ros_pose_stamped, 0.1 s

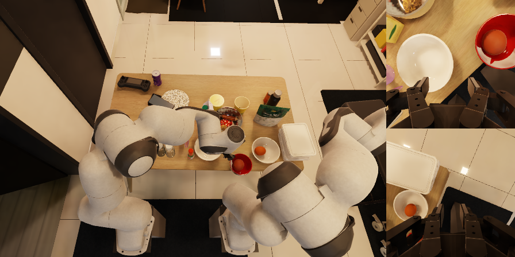R 242 -635 364, 1 -1 -100, -93 -37 0, 26. L 320 -175 182, 17 4 -99, -74 -66 -15, 58. Camera -97 -11 1257, 45 -2 -89, 0 -100 2
right_pose: {position: {x: 0.2419, y: -0.6349, z: 0.3643}, orientation: {x: 0.828, y: -0.560, z: 0.004, w: 0.001}}
right_gripper: {position: 0.0260}
left_pose: {position: {x: 0.3202, y: -0.1752, z: 0.1816}, orientation: {x: -0.909, y: 0.408, z: -0.070, w: 0.051}}
left_gripper: {position: 0.0584}

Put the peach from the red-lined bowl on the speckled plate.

right_pose: {position: {x: 0.2418, y: -0.6349, z: 0.3642}, orientation: {x: 0.829, y: -0.560, z: 0.005, w: 0.001}}
right_gripper: {position: 0.0262}
left_pose: {position: {x: 0.3118, y: -0.2070, z: 0.1665}, orientation: {x: -0.917, y: 0.390, z: -0.059, w: 0.057}}
left_gripper: {position: 0.0582}
